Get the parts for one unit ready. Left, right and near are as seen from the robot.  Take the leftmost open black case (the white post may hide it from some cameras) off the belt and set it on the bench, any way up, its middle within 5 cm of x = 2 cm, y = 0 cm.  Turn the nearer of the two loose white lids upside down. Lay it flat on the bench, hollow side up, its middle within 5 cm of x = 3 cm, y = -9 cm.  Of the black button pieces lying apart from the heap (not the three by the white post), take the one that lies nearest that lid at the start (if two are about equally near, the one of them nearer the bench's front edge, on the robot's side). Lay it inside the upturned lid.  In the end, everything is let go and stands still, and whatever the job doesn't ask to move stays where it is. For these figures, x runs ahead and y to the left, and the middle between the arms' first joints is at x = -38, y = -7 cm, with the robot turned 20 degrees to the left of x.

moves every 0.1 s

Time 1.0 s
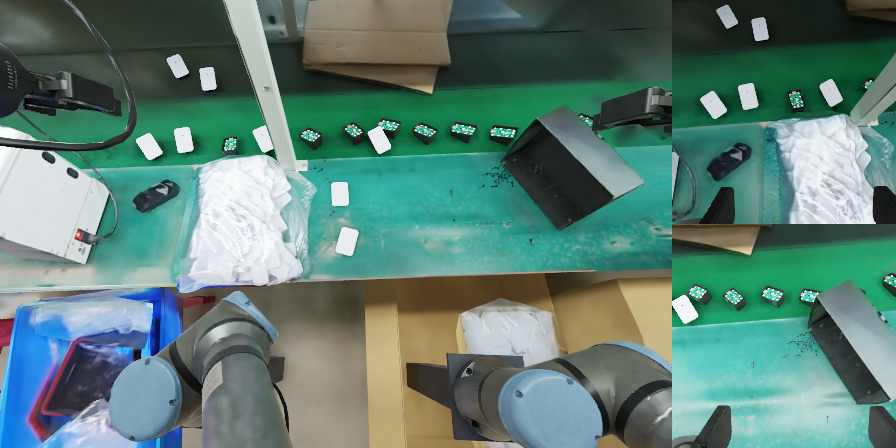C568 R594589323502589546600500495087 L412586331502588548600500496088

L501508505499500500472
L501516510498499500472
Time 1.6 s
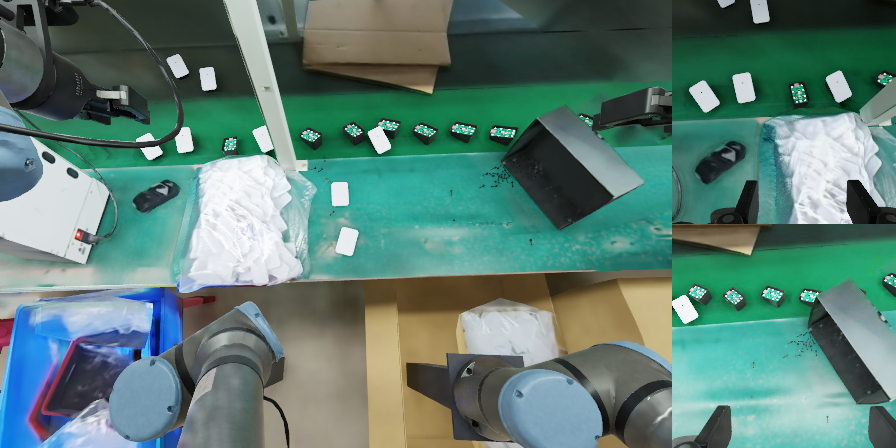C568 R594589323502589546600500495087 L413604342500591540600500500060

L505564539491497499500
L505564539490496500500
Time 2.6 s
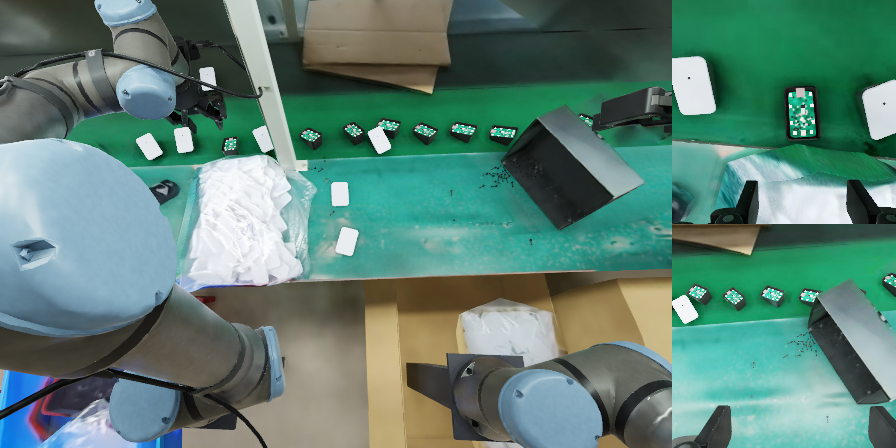C568 R594589323502589546600500495087 L417657379500600509599499513060

L504554533491497500500
L503552522494498500500
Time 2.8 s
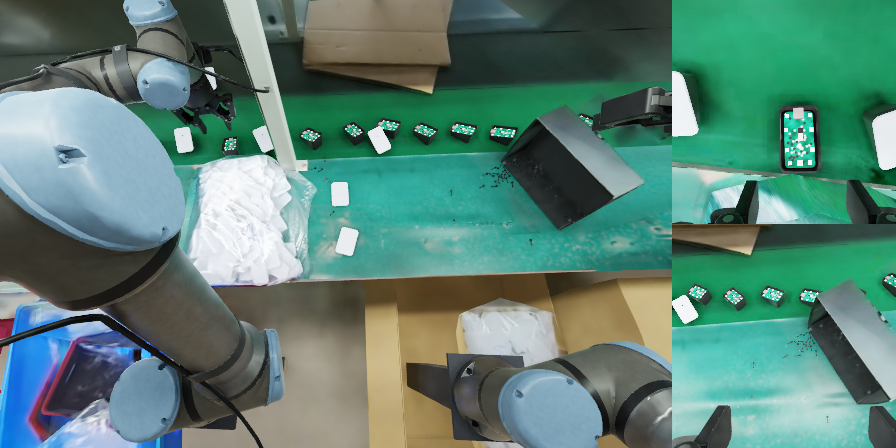C568 R594589323502589546600500495087 L418669387500600502599500516060

L502540508497499500500
L501531505
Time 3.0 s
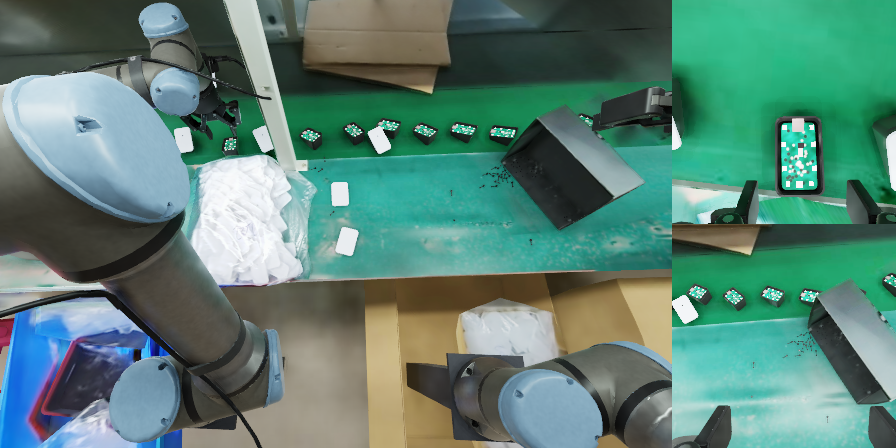C568 R594589323502589546600500495087 L419676389500600500599500516060

L500515501
L500508500
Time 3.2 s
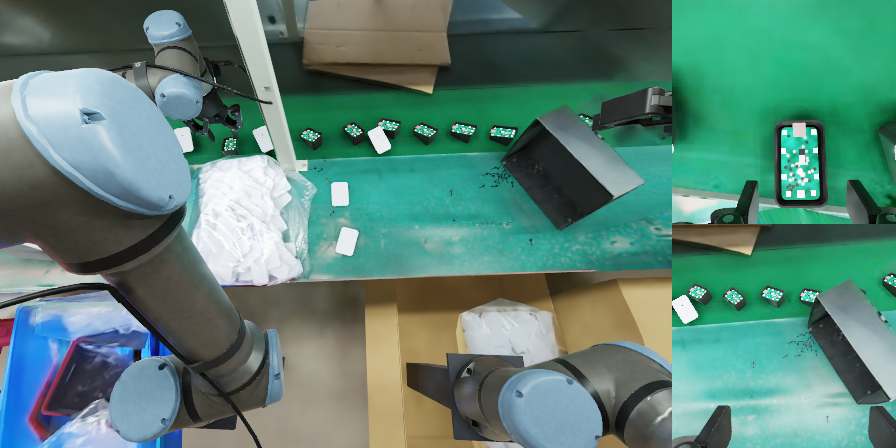C568 R594589323502589546600500495087 L418679389500600500599500516060

hold
hold
L500508502
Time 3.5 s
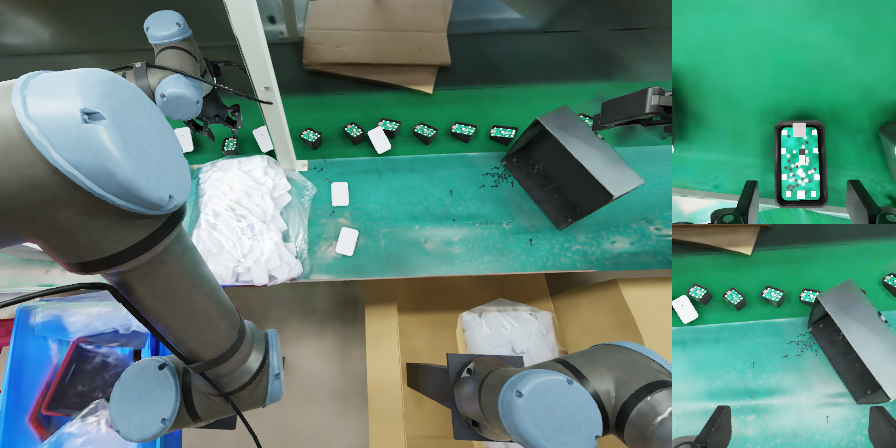C568 R594589323502589546600500495087 L418679389500600500599500516060

L500514504
L501520503
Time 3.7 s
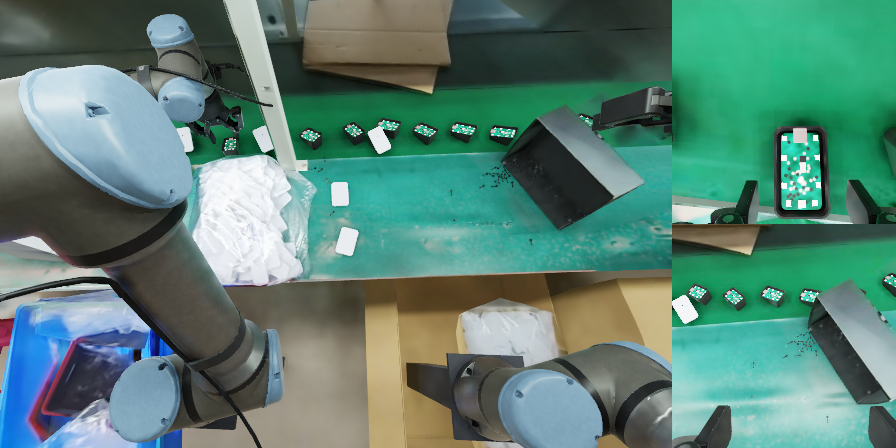C568 R594589323502589546600500495087 L418682390500600500599500516060

L501519502
L501520500
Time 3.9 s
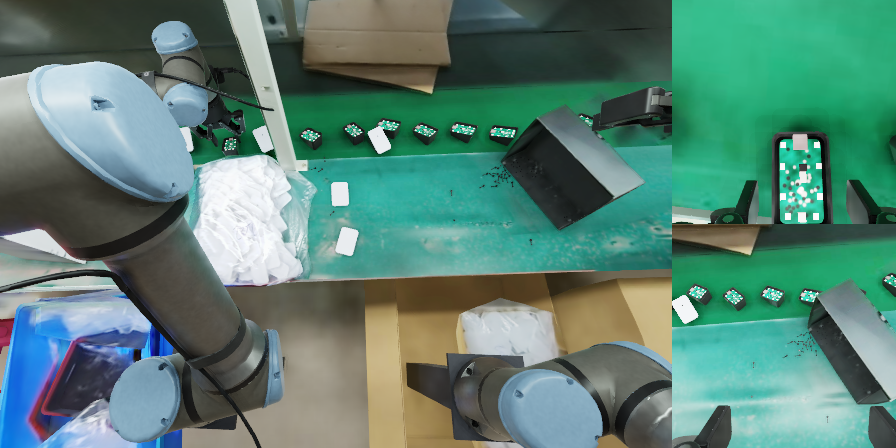C568 R594589323502589546600500495087 L419686390500600500599500516060

L500519500
L500515499
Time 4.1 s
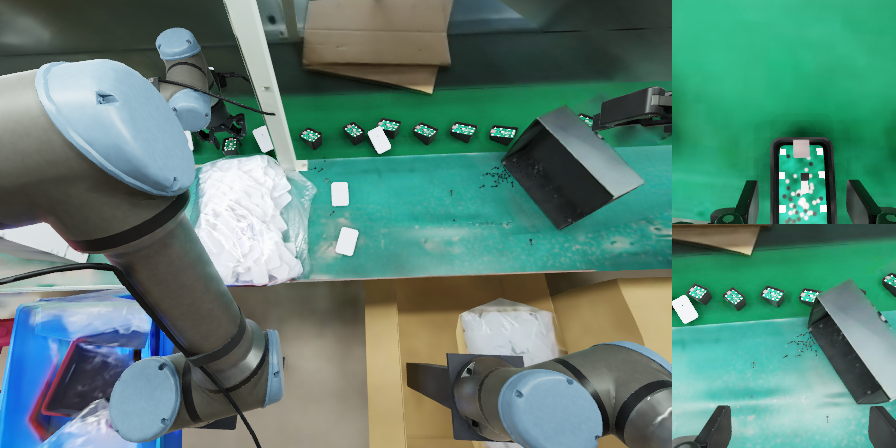C568 R594589323502589546600500495087 L419689390500600500599500516060

L500511500
L500506500
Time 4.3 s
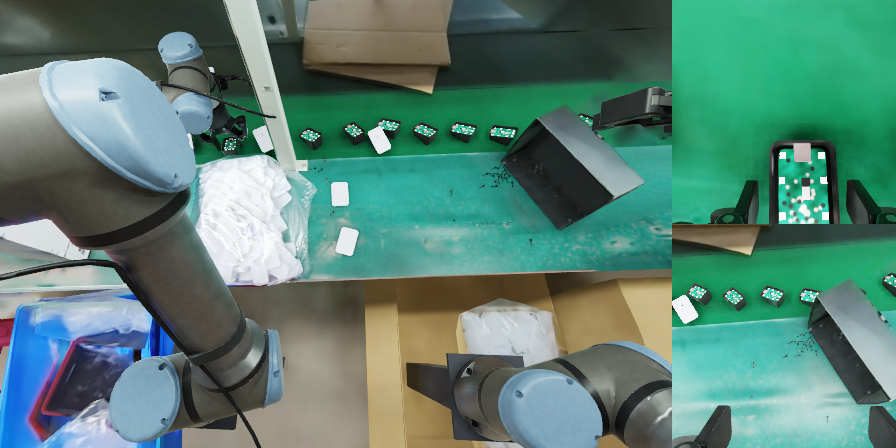C568 R594589323502589546600500495087 L419691390500600500599500516060

L500504500
L500502500500500500460
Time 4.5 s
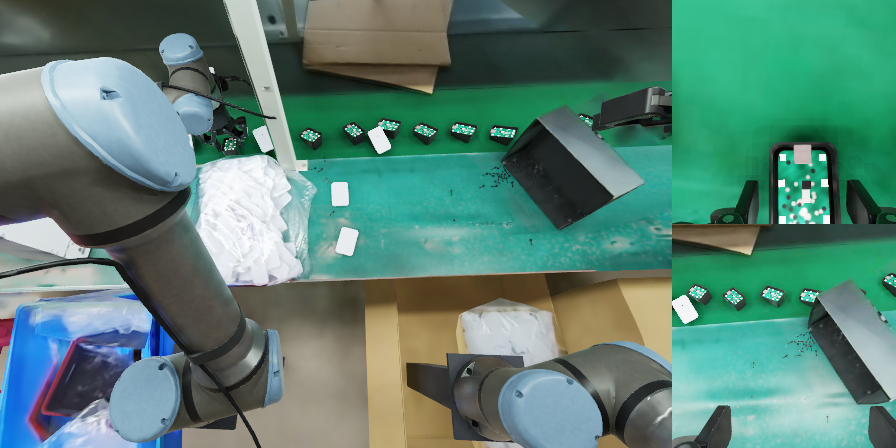C568 R594589323502589546600500495087 L419691390500600500599500516059

L500502500500500500460
L500501500500500500460
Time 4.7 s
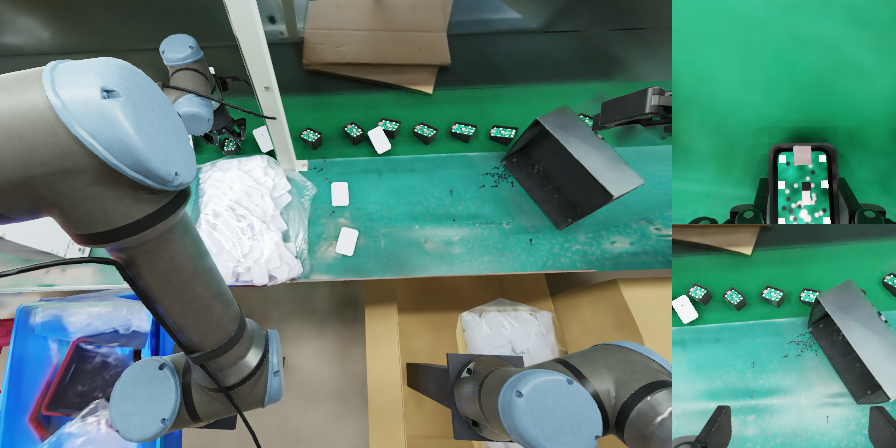C568 R594589323502589546600500495087 L419691390500600500599500516043

L500500500500500500460
L500500500500500500460
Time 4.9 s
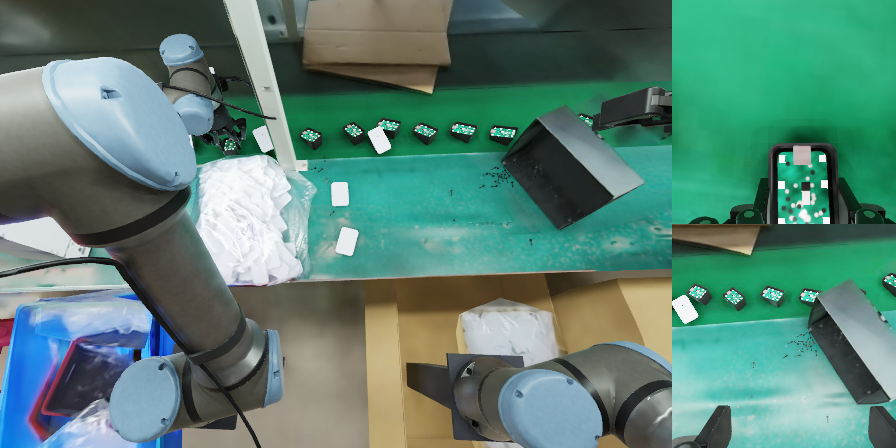C568 R594589323502589546600500495087 L419691390500600500599500516043

L500500500500500500460
L500493500
L500486500
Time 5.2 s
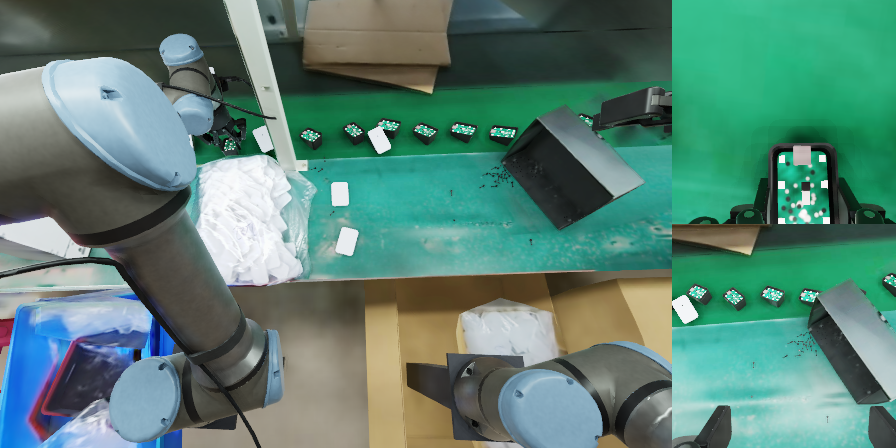C568 R594589323502589546600500495087 L419691390500600500599500516043

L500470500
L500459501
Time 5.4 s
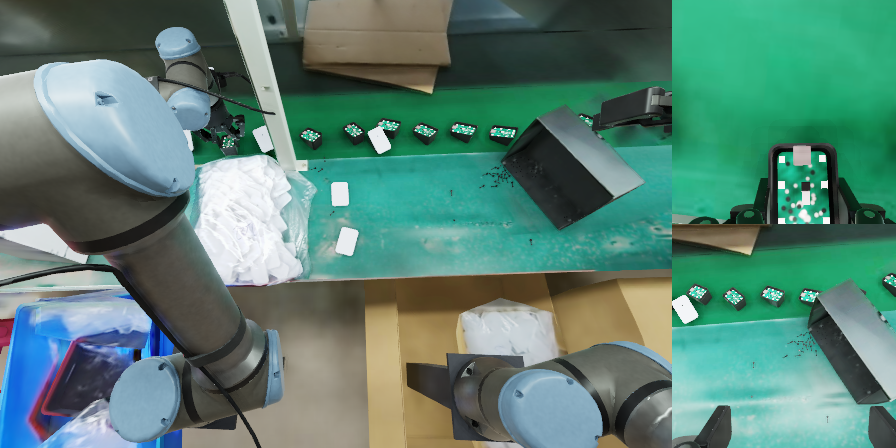C568 R594589323502589546600500495087 L419686389500600499599500516042

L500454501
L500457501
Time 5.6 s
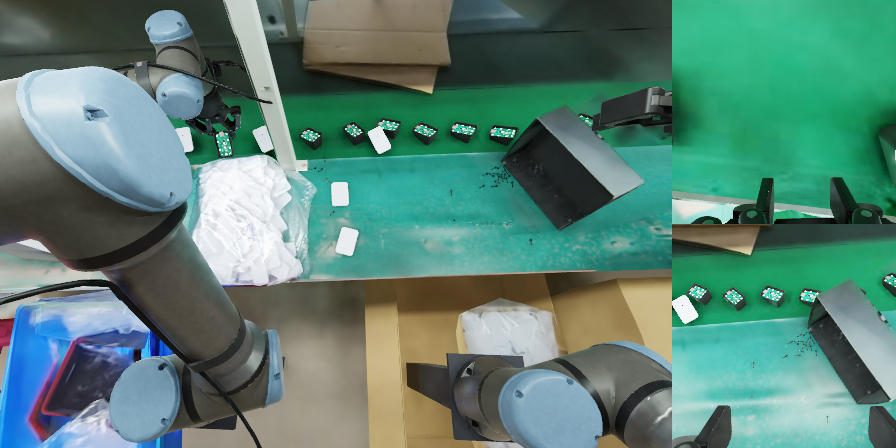C568 R594589323502589546600500495087 L419678389500600500599500516036

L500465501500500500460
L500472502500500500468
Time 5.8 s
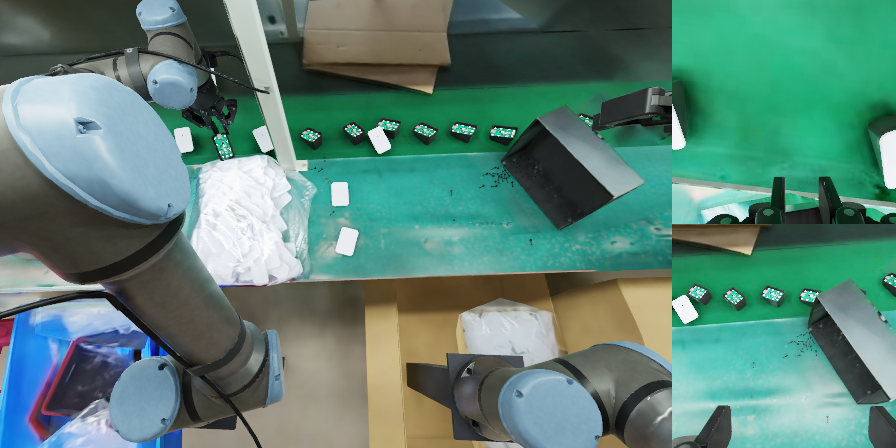C568 R594589323502589546600500495087 L419673389500600499599500516025

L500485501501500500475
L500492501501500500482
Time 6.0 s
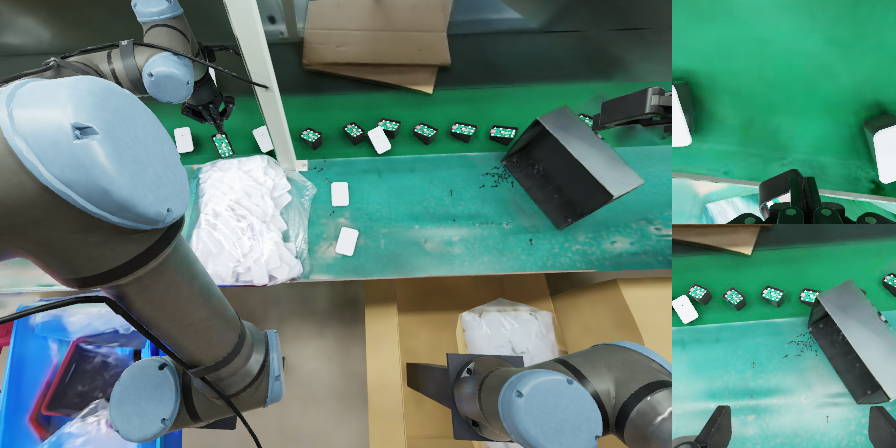C568 R594589323502589546600500495087 L419670390500600500599500516002

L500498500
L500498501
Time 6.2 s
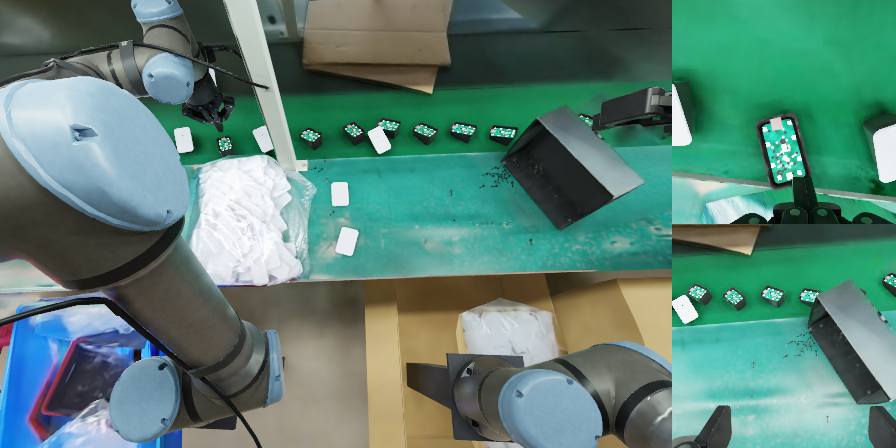C568 R594589323502589546600500495087 L419669390500600500599500516000

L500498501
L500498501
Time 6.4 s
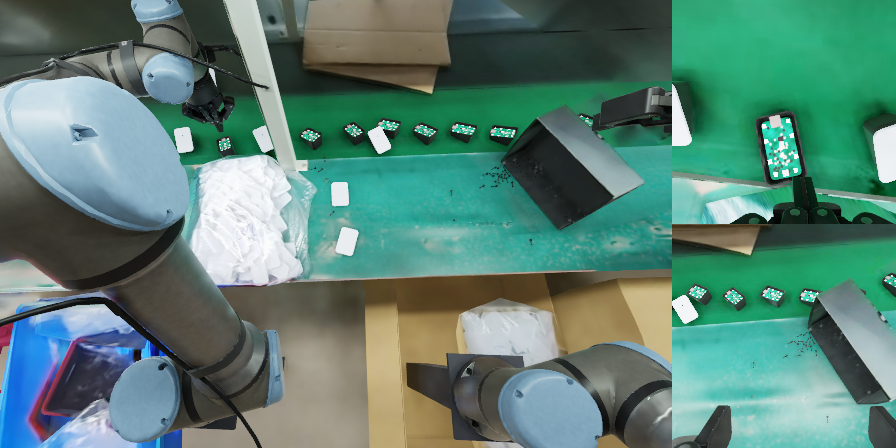C568 R594589323502589546600500495087 L419669390500600500599500516000

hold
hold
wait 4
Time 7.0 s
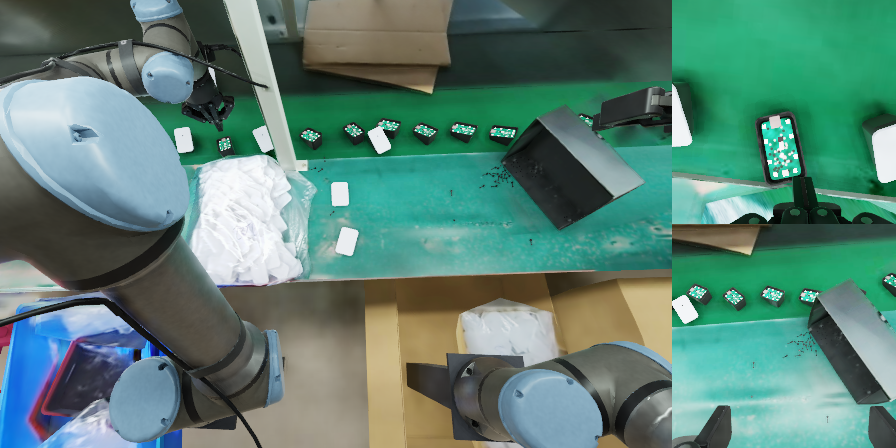C568 R594589323502589546600500495087 L419669390500600500599500516000

L497506500500495500540
L494512500500491500540
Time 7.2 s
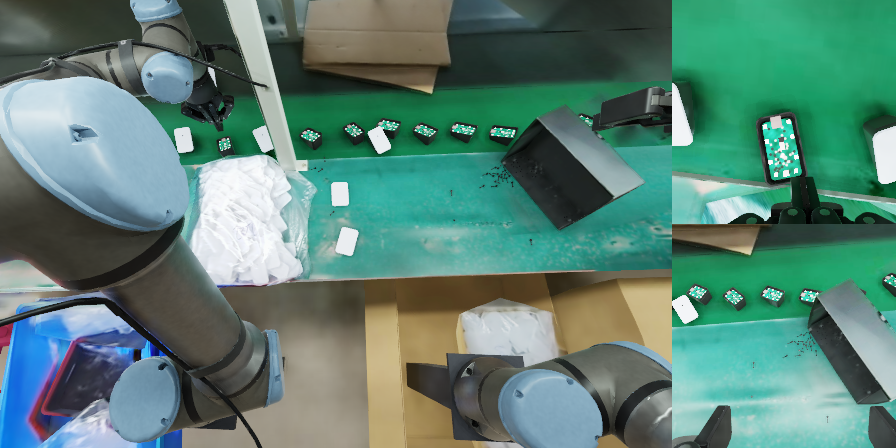C568 R594589323502589546600500495087 L418669390500600500599500517002

L491520500500486500540
L490525500499485500540
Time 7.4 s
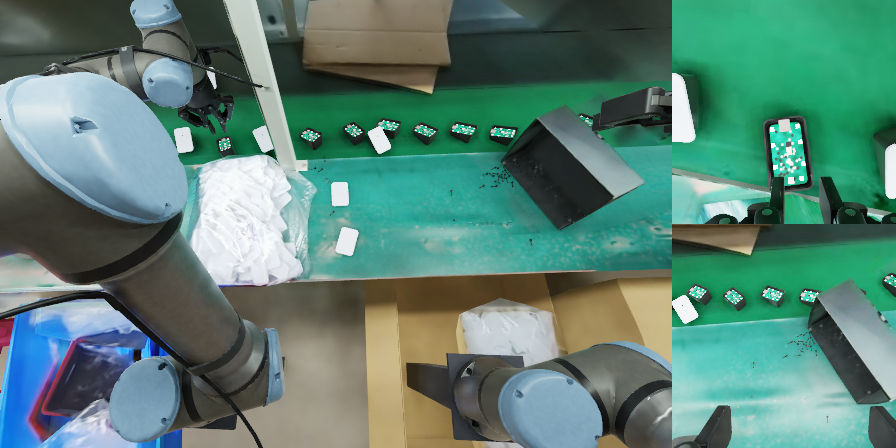C568 R594589323502589546600500495087 L416673390500600500596500528032

L492525500499488500534
L495524500500493500522
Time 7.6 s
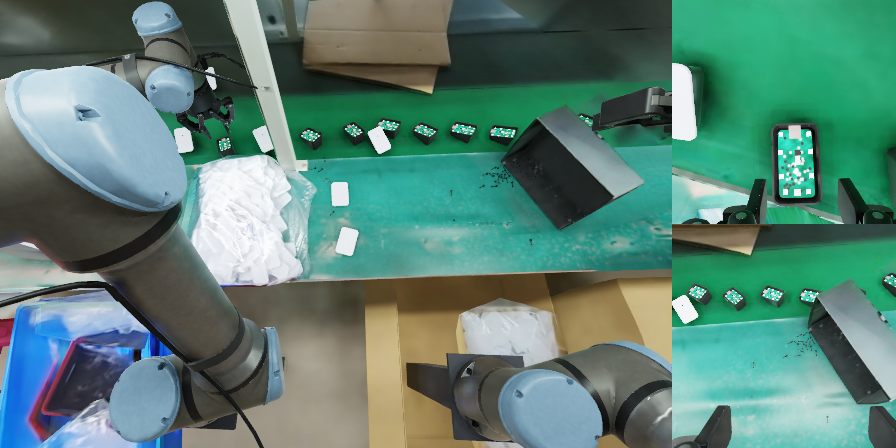C568 R594589323502589546600500495087 L415677390500600500594500535055

L499515499500498500511
L500508499
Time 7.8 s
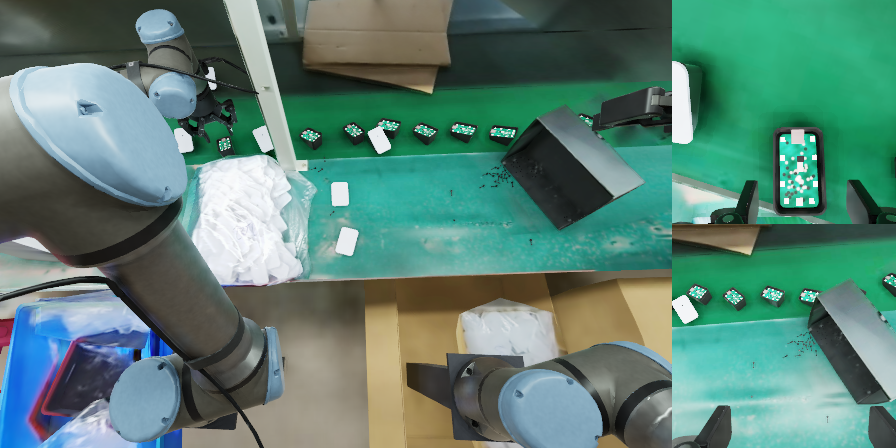C568 R594589323502589546600500495087 L415679390500600500593500536060

L501502499
L500502499
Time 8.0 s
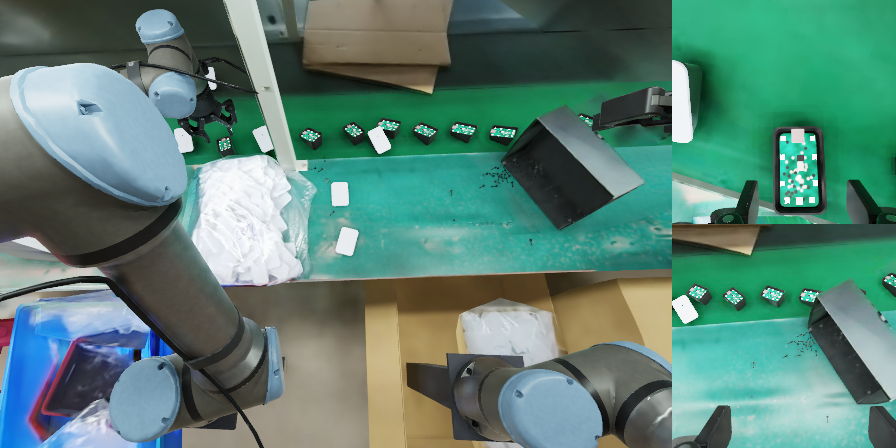C568 R594589323502589546600500495087 L415679390500600500593500536060

L500502499
L500502499
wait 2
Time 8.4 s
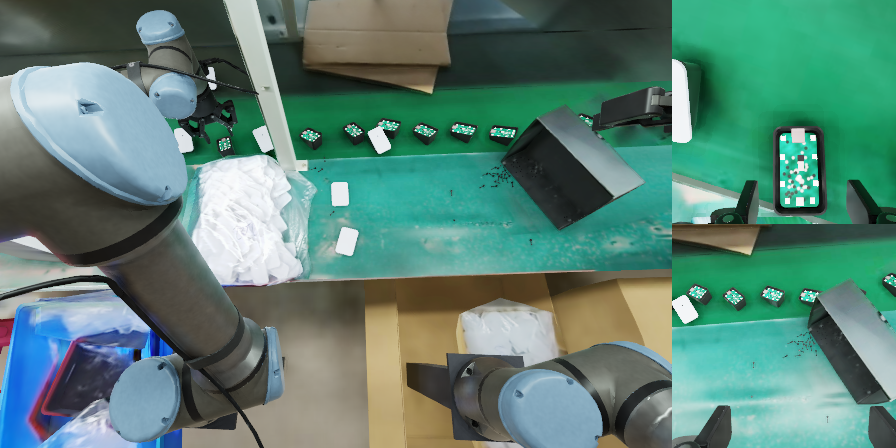C568 R594589323502589546600500495087 L415680390500600500593500536060

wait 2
L500509500
L500518500
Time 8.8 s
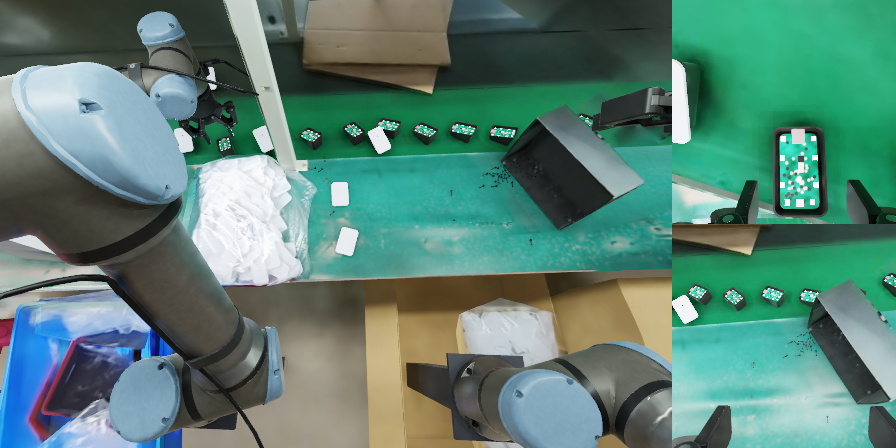C568 R594589323502589546600500495087 L415682390500600500593500536060

L500525500
L500524500
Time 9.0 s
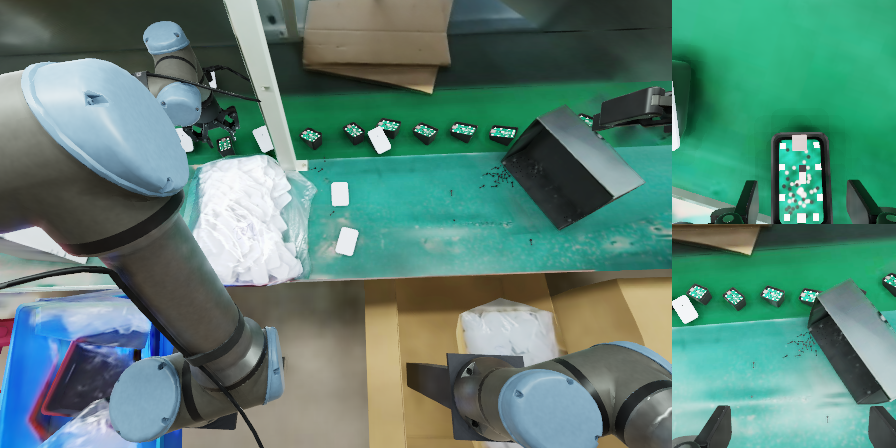C568 R594589323502589546600500495087 L415686390500600500593500536060

L500519500
L500514500
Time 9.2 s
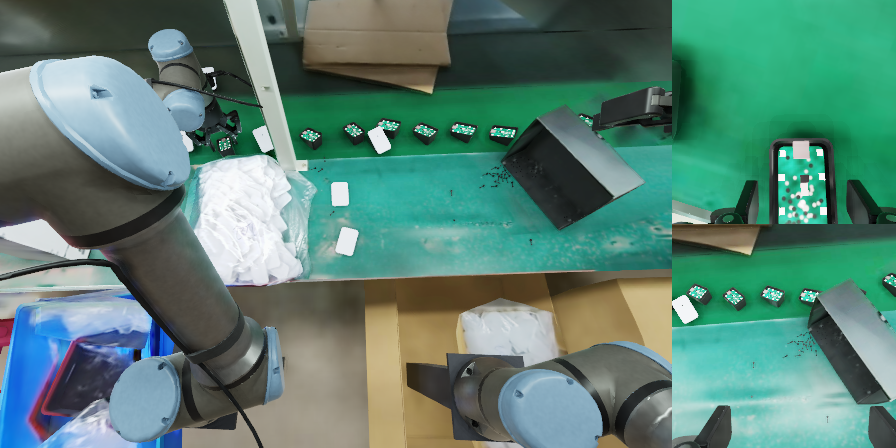C568 R594589323502589546600500495087 L415689390500600500593500536060

L500508500
L500506500
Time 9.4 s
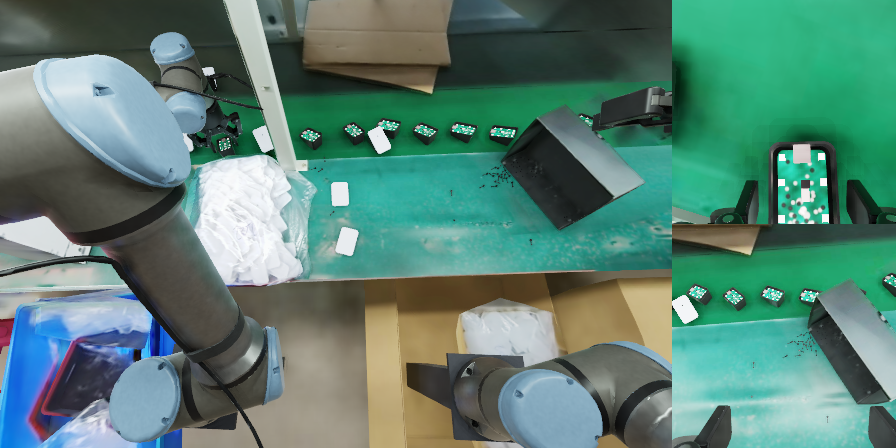C568 R594589323502589546600500495087 L415691390500600500593500536060

L500503500500500500460
L500502500500500500460
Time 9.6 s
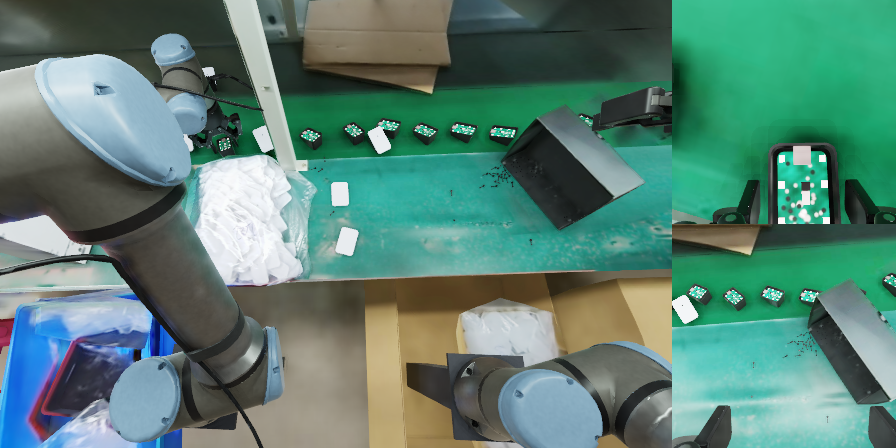C568 R594589323502589546600500495087 L415691390500600500593500536051

L500500500500500500460
L500500500500500500460
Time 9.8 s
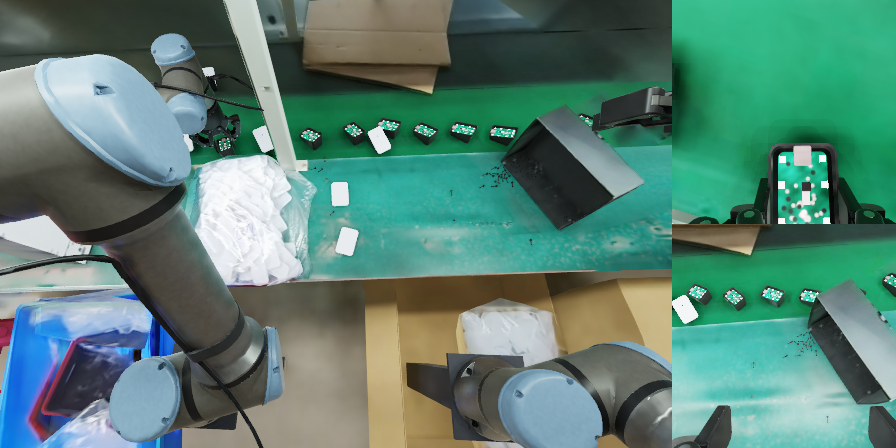C568 R594589323502589546600500495087 L415691390500600500593500536042

L500498499500500500460
L500498500500500500460
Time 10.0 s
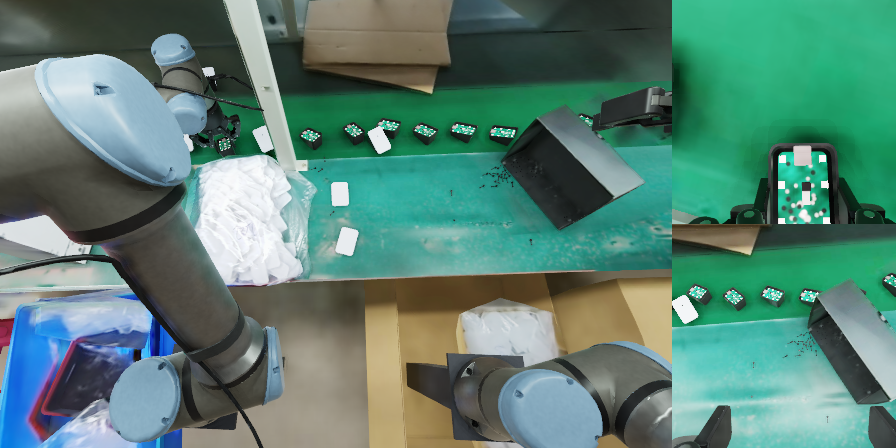C568 R594589323502589546600500495087 L415691390500600500593500536042

L500490499
L500484500
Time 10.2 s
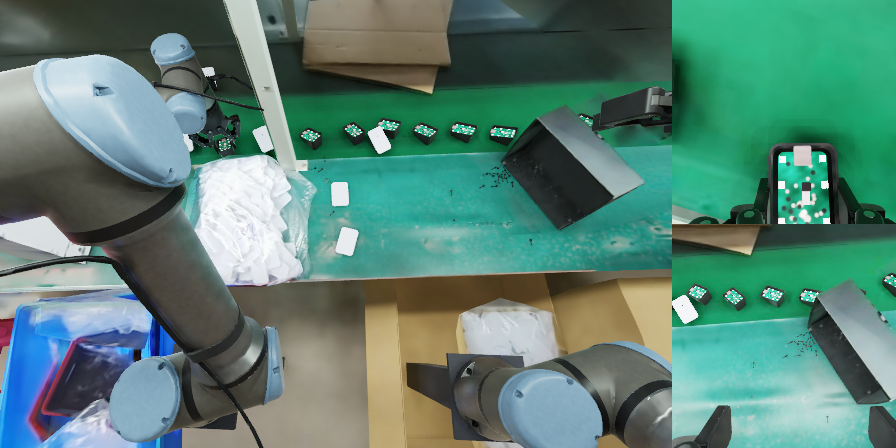C568 R594589323502589546600500495087 L415690389500600499593500536042

L500469501
L500459502
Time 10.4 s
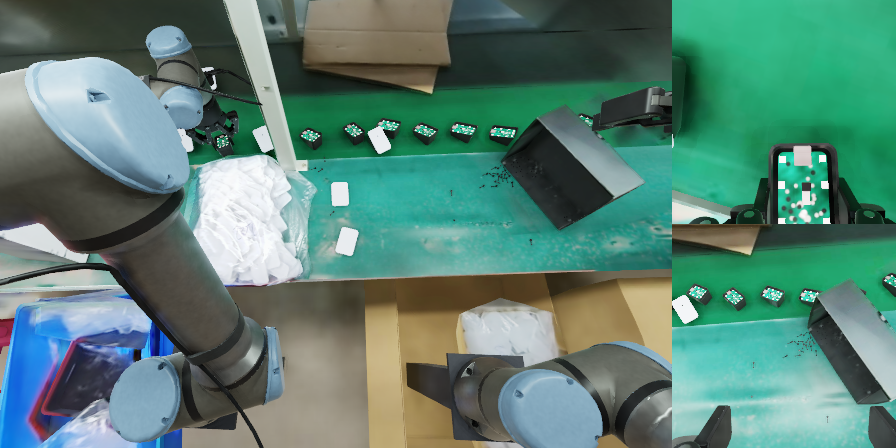C568 R594589323502589546600500495087 L415685389500600499593500536042

L499454502
L499456501
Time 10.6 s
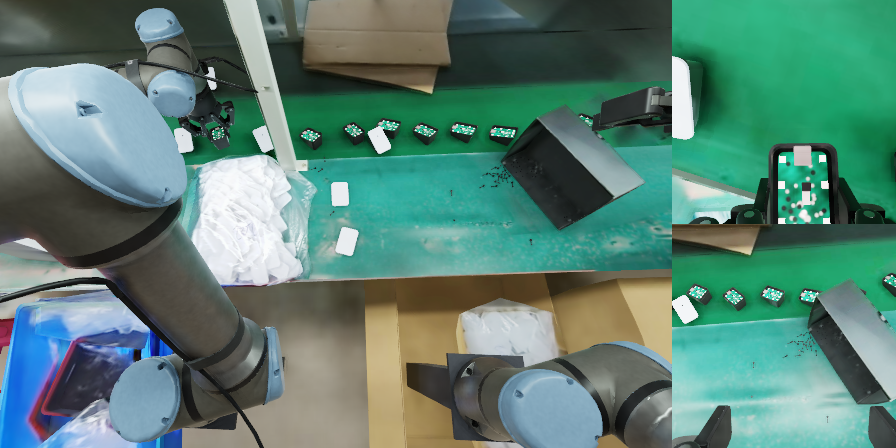C568 R594589323502589546600500495087 L415677390500600499593500536042

L500466501
L500472501
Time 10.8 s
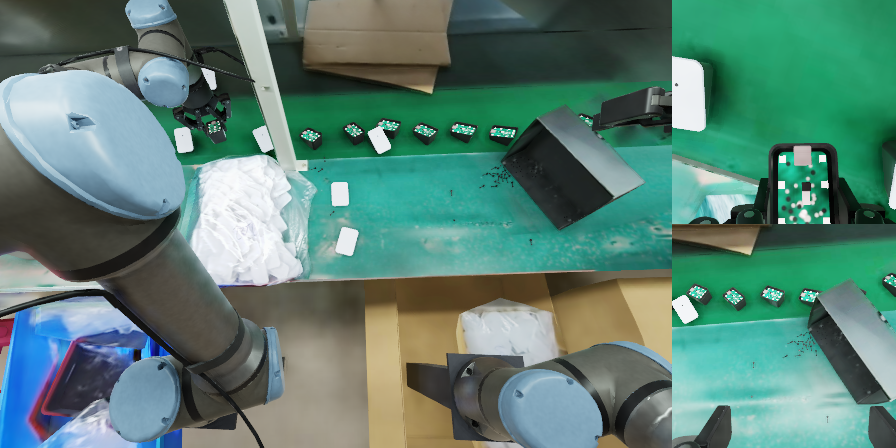C568 R594589323502589546600500495087 L415671390500600499593500536042

L500485501
L500491501
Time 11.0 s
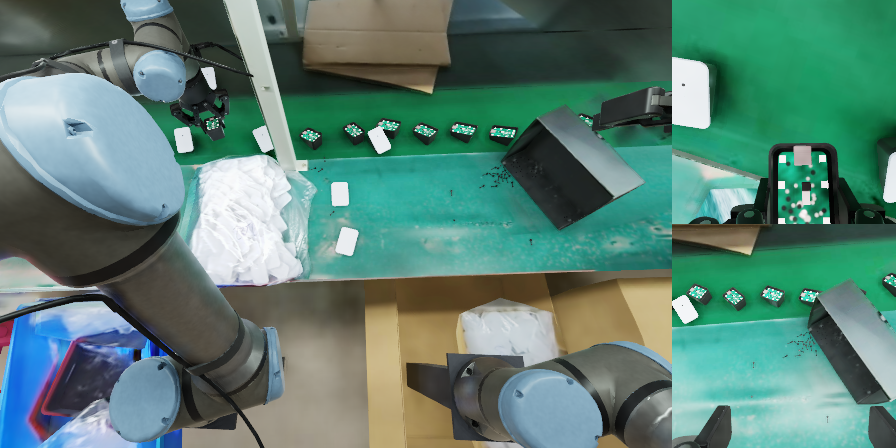C568 R594589323502589546600500495087 L415669390500600500593500536042

L500497501
L500498501
L500498501
L500498501
L500498500
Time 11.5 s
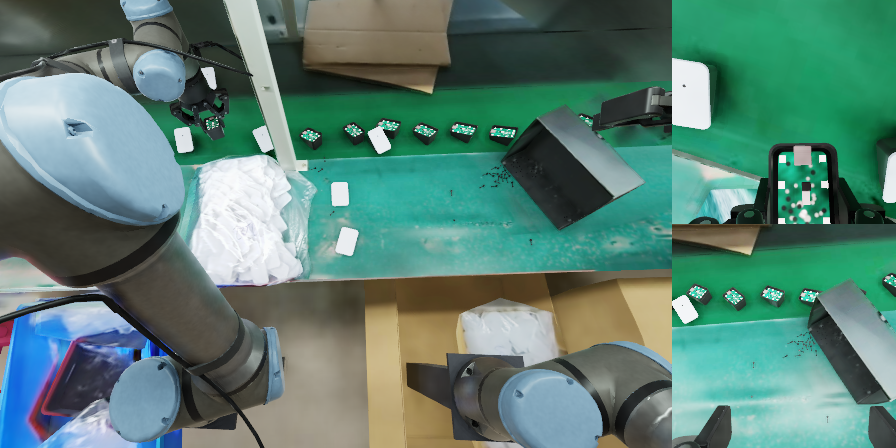C568 R594589323502589546600500495087 L415669390500600500593500536042

hold
hold
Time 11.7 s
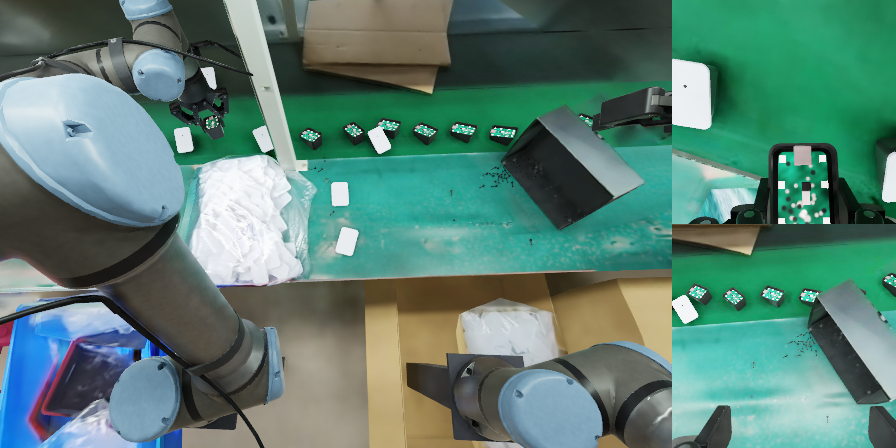C568 R594589323502589546600500495087 L415668390500600500593500536042

hold
hold
L502499491500502500490
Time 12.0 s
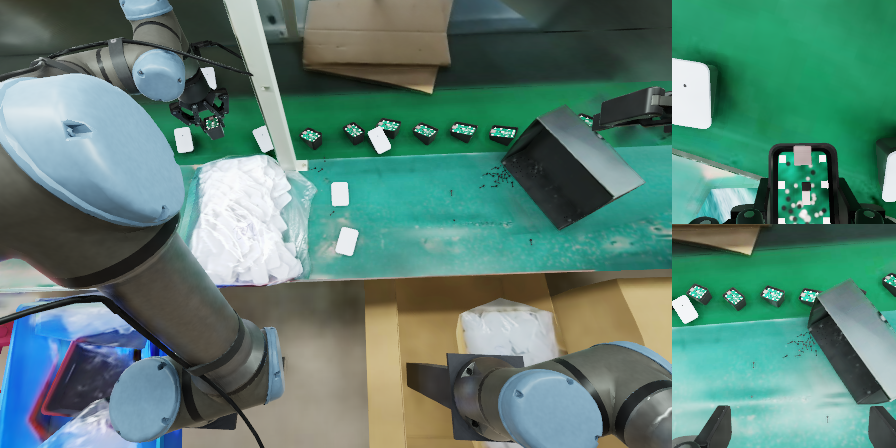C568 R594589323502589546600500495087 L415668390500600500593500536042

L504498482500503500490
L508494464500508500490
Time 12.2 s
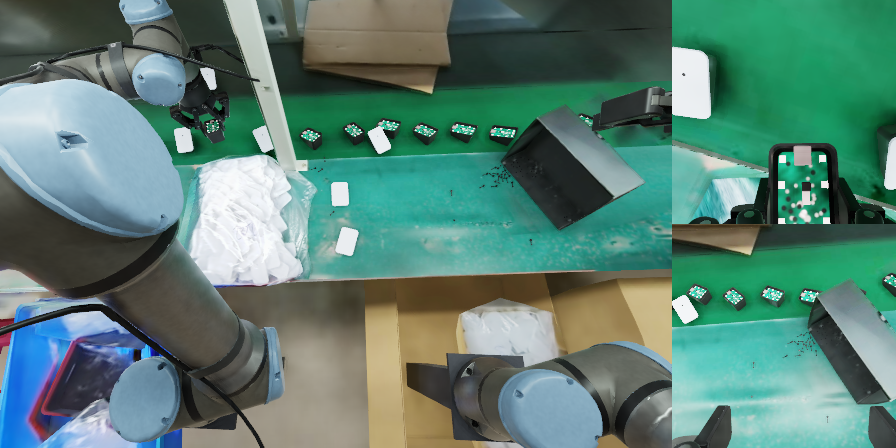C568 R594589323502589546600500495087 L416668385500600500594500533042

L511492451500511500490
L514490438500514500490
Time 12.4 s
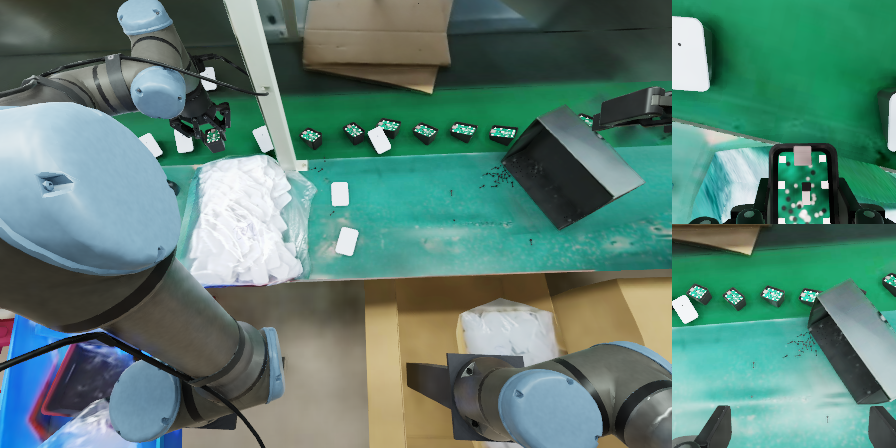C568 R594589323502589546600500495087 L418666376500600499597500526042

L515490433501514500490
L518490432501515500490
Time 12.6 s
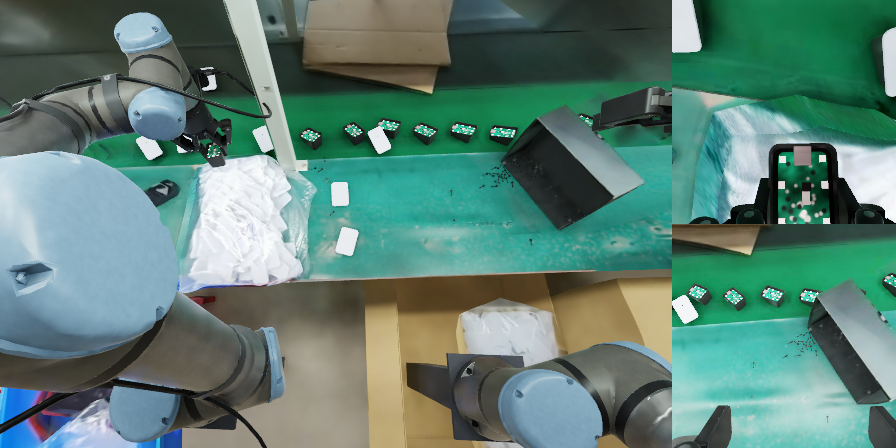C568 R594589323502589546600500495087 L421665367500600499598500519042

L521490432501516500490
L532491438500516500490
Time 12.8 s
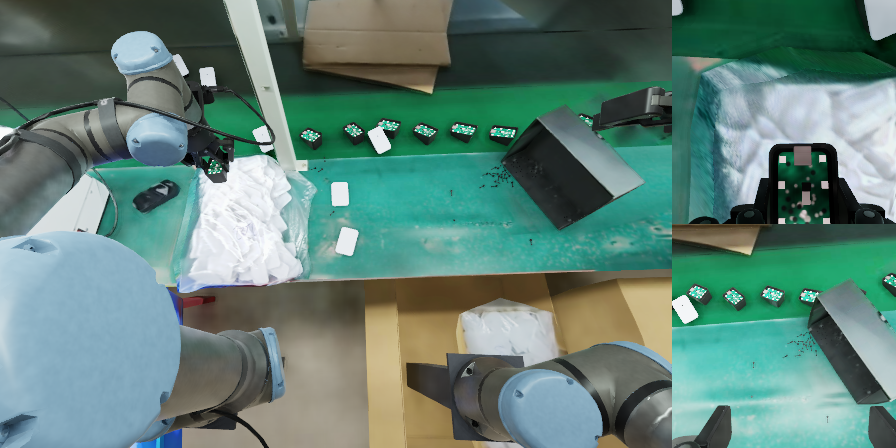C568 R594589323502589546600500495087 L425663351500600500600500507042

L540493441500516501490
L552497452500514501490
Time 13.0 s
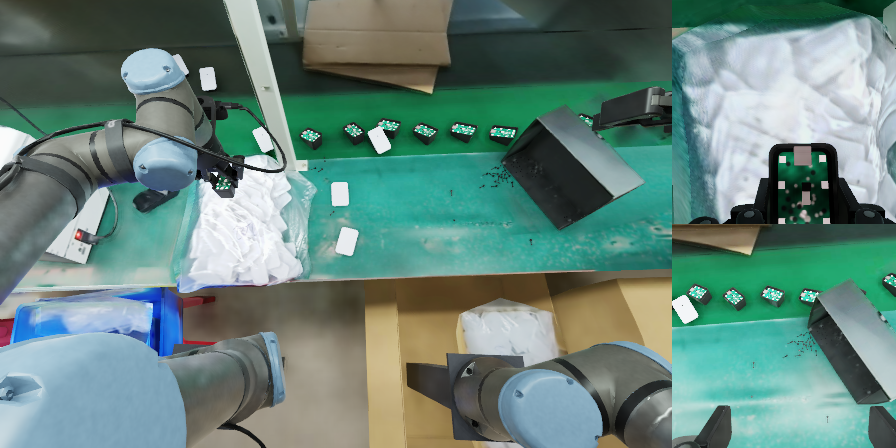C568 R594589323502589546600500495087 L433662341500600500600500497042

L558499459500514500490
L567502474500511500490
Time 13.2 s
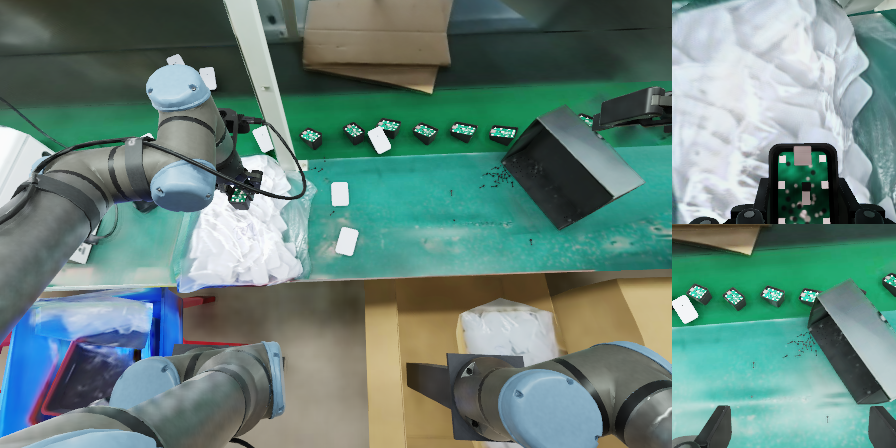C568 R594589323502589546600500495087 L444662334500600500599500489042

L570504482500510500490
L573506493500508500490
